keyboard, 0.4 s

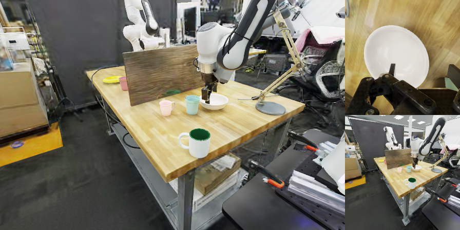R 186 354 805, 19 94 28, -51 34 -79, 87. Camera 439, -1 49 87, 100 2 0

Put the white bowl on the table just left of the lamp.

> a7 s10 q6
